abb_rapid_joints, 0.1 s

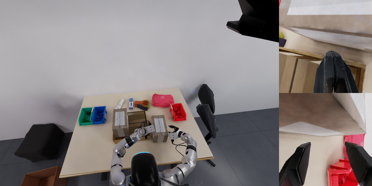R joints -48 -63 30 58 -1 -56 37, 370 -249 96, 67 55 -50, 60 -1 80, 51. L joints -82 17 -53 15 -20 53 -24, 374 -79 108, 48 -56 -68, -88 -23 -43, 0. Camera -82 9 1015, 70 -2 -71, -5 -100 -2
T_ROB_R: MoveAbsJ [-47.7,-63.4,30.1,58.0,-1.3,-56.4,36.8], vmax, fine, tool0;
T_ROB_R: g_MoveTo 50.8;
T_ROB_L: MoveAbsJ [-82.3,17.4,-53.5,14.6,-20.2,53.4,-24.0], vmax, fine, tool0;
T_ROB_L: g_MoveTo 0.0;

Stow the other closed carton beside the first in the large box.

T_ROB_R: MoveAbsJ [-47.4,-63.4,30.0,57.3,-1.3,-56.4,36.3], vmax, fine, tool0;
T_ROB_R: g_MoveTo 52.0;
T_ROB_L: MoveAbsJ [-82.7,16.6,-53.5,15.5,-20.1,53.4,-23.9], vmax, fine, tool0;
